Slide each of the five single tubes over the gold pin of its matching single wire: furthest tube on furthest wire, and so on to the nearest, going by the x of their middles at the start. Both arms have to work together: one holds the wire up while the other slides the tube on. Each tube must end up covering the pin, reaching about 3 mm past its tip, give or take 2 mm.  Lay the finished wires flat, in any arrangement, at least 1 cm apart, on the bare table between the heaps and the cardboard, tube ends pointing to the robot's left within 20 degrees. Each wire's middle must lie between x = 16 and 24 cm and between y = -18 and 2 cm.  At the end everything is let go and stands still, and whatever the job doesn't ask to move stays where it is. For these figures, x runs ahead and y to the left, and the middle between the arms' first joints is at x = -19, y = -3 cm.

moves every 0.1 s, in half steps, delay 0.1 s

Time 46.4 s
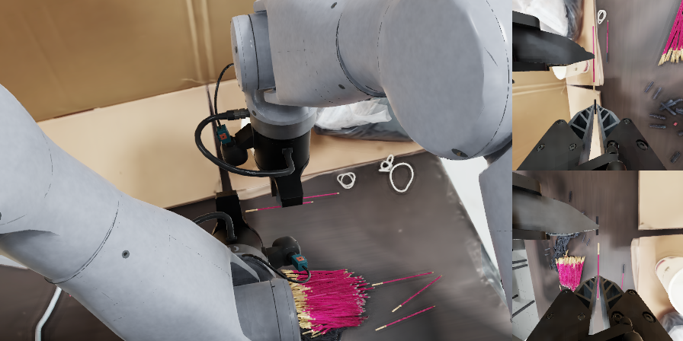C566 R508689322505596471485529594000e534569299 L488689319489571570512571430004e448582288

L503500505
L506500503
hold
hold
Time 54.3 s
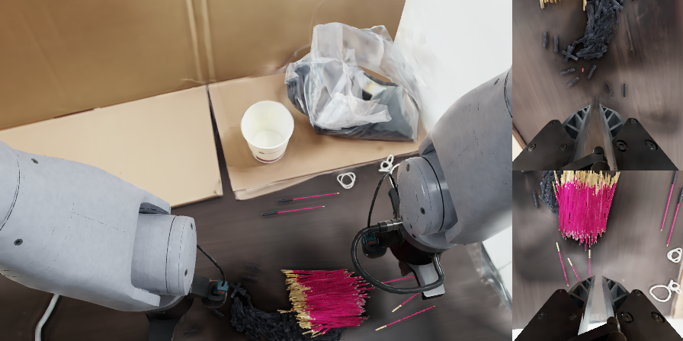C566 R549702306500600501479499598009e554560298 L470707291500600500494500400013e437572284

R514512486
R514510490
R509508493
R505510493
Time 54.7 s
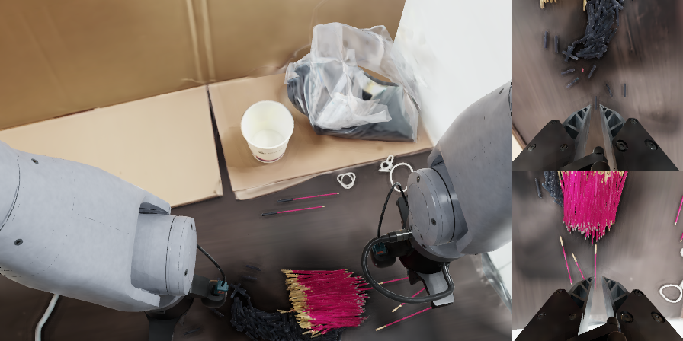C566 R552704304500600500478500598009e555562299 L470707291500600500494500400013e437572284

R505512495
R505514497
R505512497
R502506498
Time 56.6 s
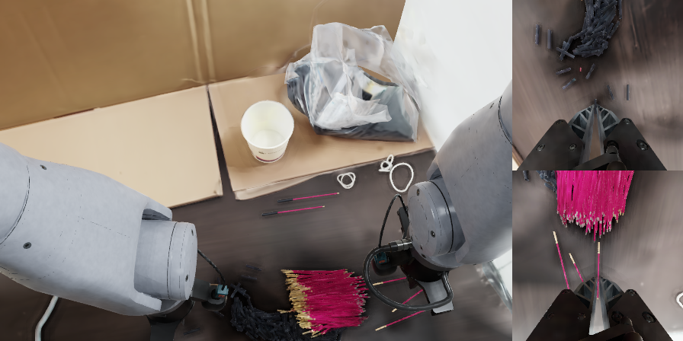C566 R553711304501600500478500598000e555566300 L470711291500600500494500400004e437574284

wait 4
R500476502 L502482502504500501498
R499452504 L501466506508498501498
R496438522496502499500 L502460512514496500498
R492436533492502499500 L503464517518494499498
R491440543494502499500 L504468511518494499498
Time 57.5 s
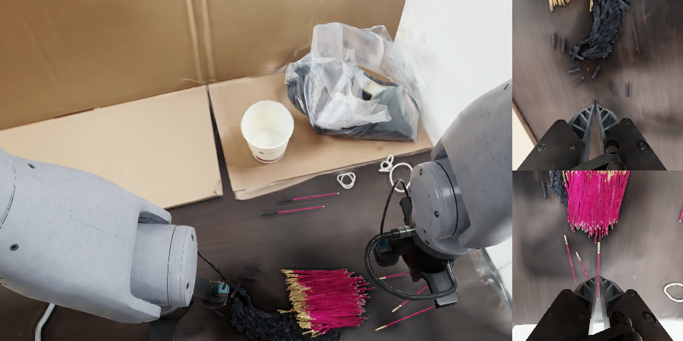C566 R552700305501600495479505598001e555560298 L470704293499599510496510401004e436571283

R478452549494502499500 L506472515518494501498
R464462557492502499500 L507472519518494501498
R463468555492500499500 L507474521518496501498
R454478547490500498500 L507478521518496501498
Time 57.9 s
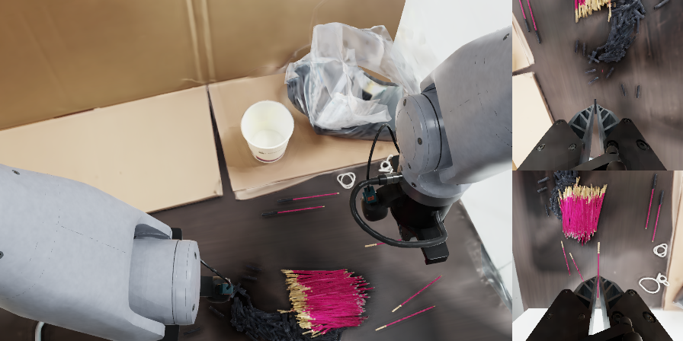C566 R546692314502599488481513597001e552556296 L471699297498597525500525403004e434569282

R441488539488502498500 L510480524518494499498
R438494532490502498500 L511482520516494499498
R436498522490500496500 L511484520518494501498
R433500515488500496500 L513484522518494501498
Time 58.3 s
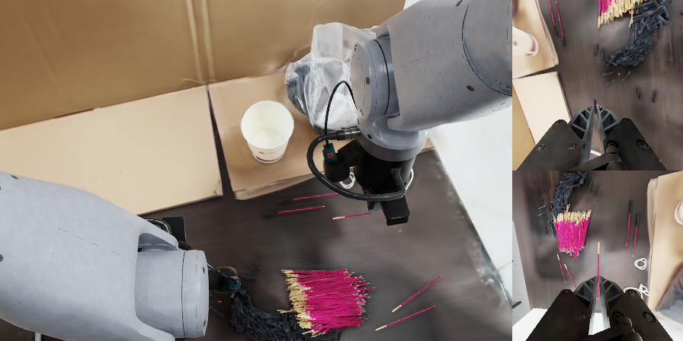C566 R534689321504598479484521596001e546560297 L473695304496592539504539408004e433570282

R431500513488500498500 L515488521516496501498
R432502509492500499500 L516488525518496501498
R428504504494500499500 L520488528522494502498
R445504501 L517492521516496501498
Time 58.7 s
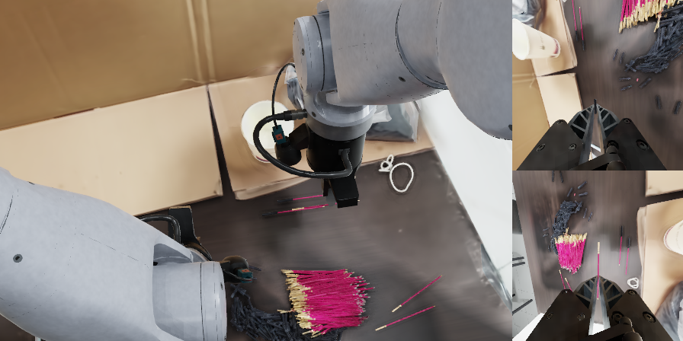C566 R520689322505596472485528595001e539565299 L476691310493585552507553415004e435573283

R451502500 L521494522518496501498
R450502498 L525490535526492500498
R466502498 L522498516514496500498
R480502497 L522500512512498500498
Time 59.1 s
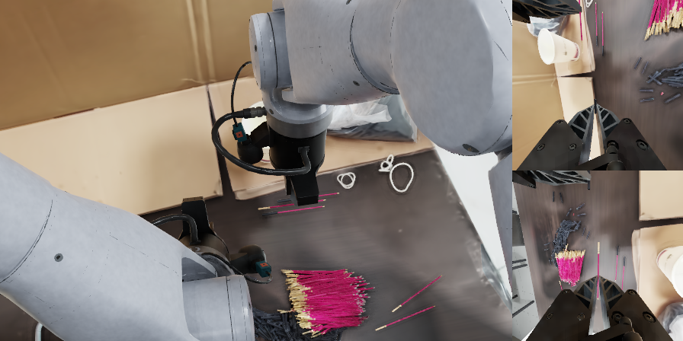C566 R511689322505596472485529595001e535568298 L479690314490577563510564424004e439579286

R484502497 L527496521518496501498
R484500497 L526500514512496500498
R492500499 L525502508
L521500508
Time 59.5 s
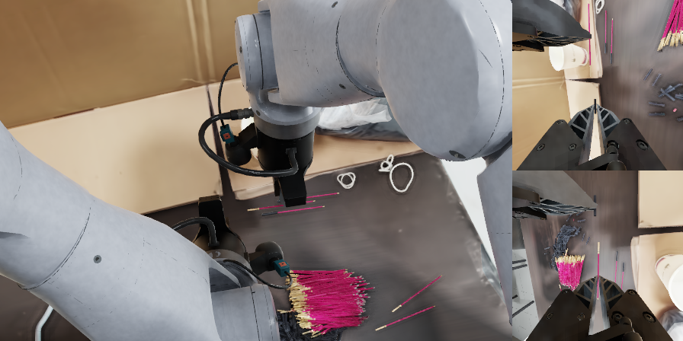C566 R509689322505596472485529595001e533568298 L484689318488571570511571430004e444583287

L519500507
L515500507
L513500504
L514500502
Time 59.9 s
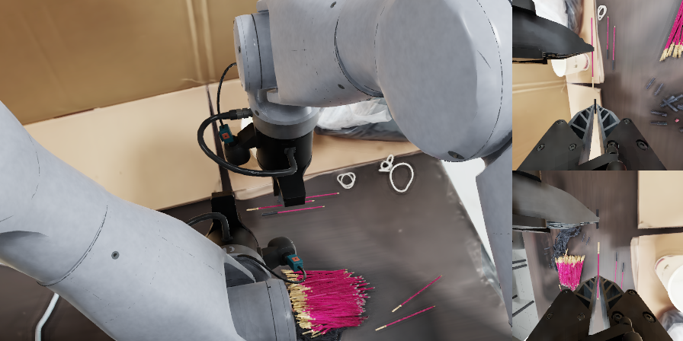C566 R509689322505596472485529595001e533569298 L487689319488571570511571430004e446584288

L516500503
L514500502
L508502501
hold
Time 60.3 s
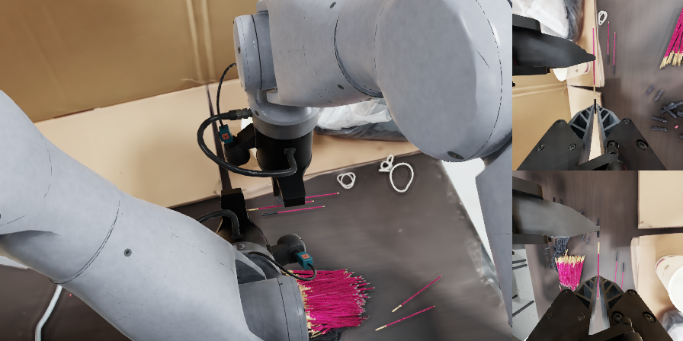C566 R509689322505596472485529595001e533569298 L489689320488571570511571430004e447584288

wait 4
L502498500
L504498501
L504498503
L504498503
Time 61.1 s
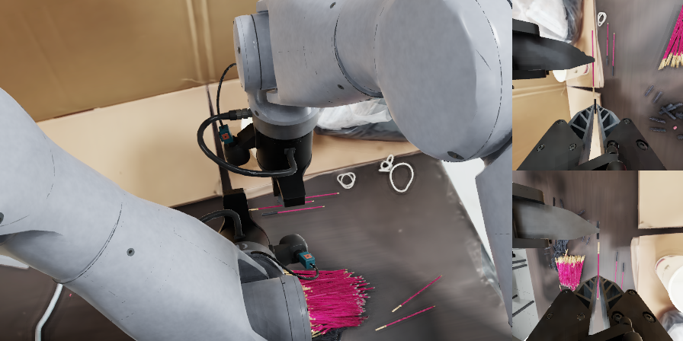C566 R509689322505596472485529595001e533569298 L490689320488571569511570430004e448584288

hold
L504498503
hold
L504498501
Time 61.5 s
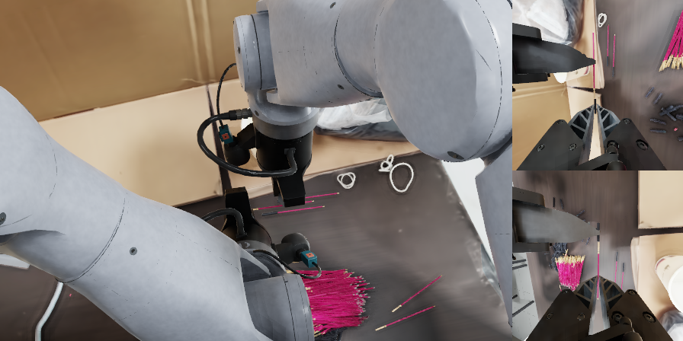C566 R509689322505596472485529595001e533569298 L491689320488571570511571430004e448584288

L504500501
L504500503
L504500501e512494500
L506498501e514492500
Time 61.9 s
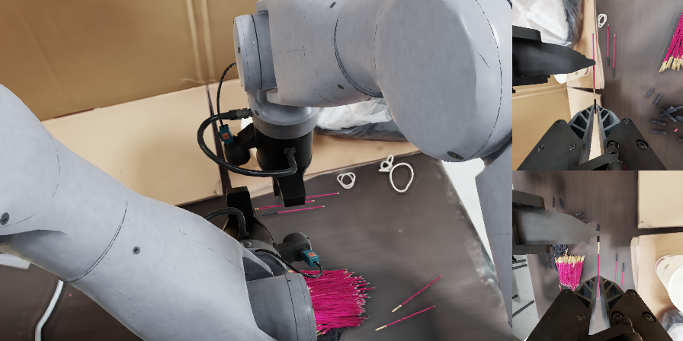C566 R509689322505596472485529595000e533569298 L491689320488571569511570430004e449584288

L506498501
L506498501
L504498501
L504498501
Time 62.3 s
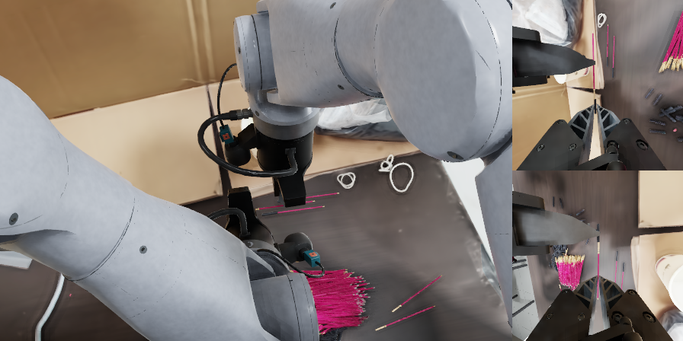C566 R509689322505596472485529595001e533569298 L491689320488571569511570430004e450583288

L504498501
L504498503
L504498503
L504498501
hold
R506502501 L494502499
R506502501 L494502501
R506500501 L496500499
R504500501 L496500499
hold
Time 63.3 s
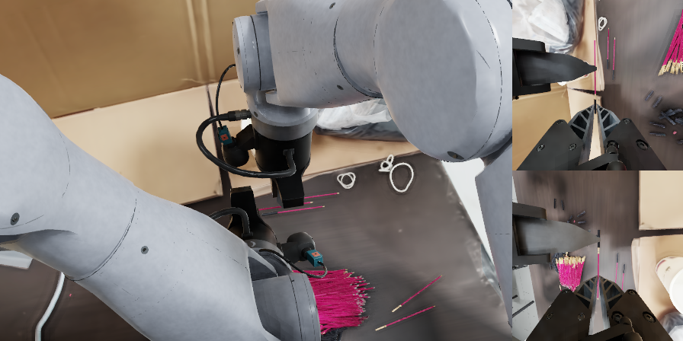C566 R508689322505596472485529595001e533569298 L492689320489571570511571430004e451583288

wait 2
L504500501
L508500501
L516500503
L520500503
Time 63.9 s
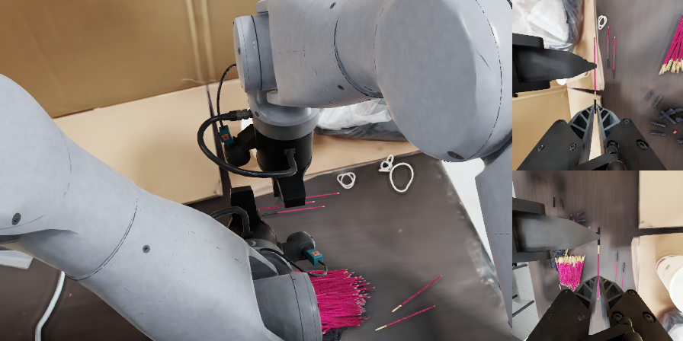C566 R509689322505596472485529595001e533569298 L492689320488571569511570430004e451584288

L514500502
L512500500
L514500500
L512500502
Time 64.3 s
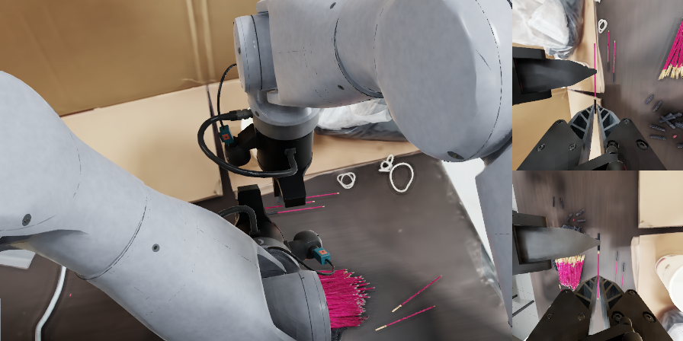C566 R509689322505596472485529595001e533569298 L494689321488571569511570430004e452584288

L510500502
L508500499
L506500499
L504500501
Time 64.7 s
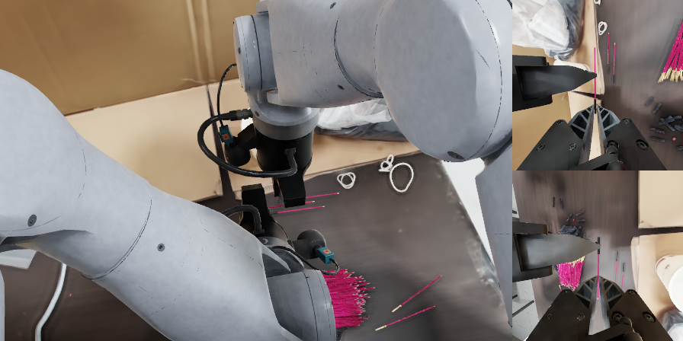C566 R509689322505596472485529595001e533569298 L495689321488571569511570430004e453584288

L504500501
L504500501
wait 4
L502500500
L504500501
hold
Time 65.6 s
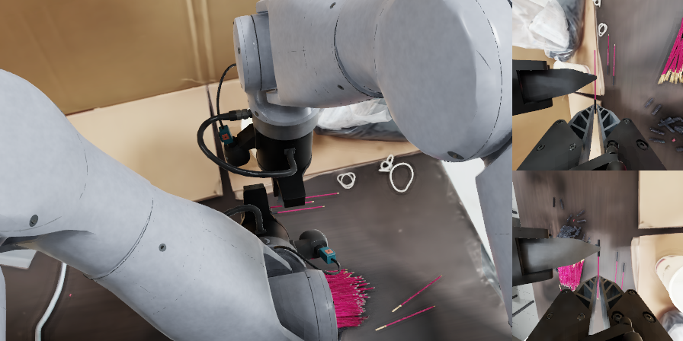C566 R509689322505596472485529595001e533569298 L496689321488571570511570430004e453584288

hold
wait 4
L500500500500500500514
L500500500500500500509
L500500498500500500505
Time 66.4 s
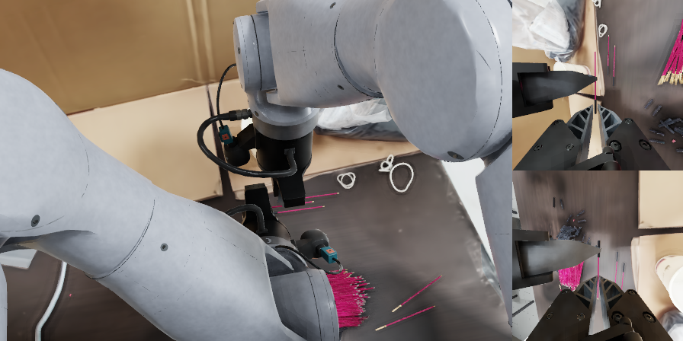C566 R509689322505596472485529595001e533569298 L496689321488571570511570430013e453584288

L498502498
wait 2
L495494493
L492490487
R521506506504500501500 L474490486
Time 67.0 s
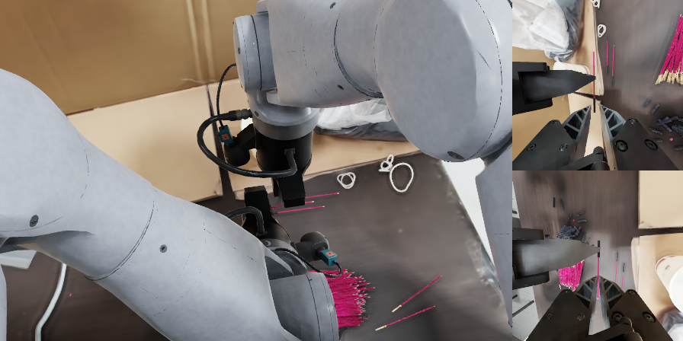C566 R509689322505596472485529595001e534568298 L495688320488571569511570430013e452584288

R543510509508500501500 L460494485
R559528514520502501500 L455498480492498499500
R556544515528502505500 L460502473485496495500e467468492
R542532503518500503500 L472498483488496496500e477474494
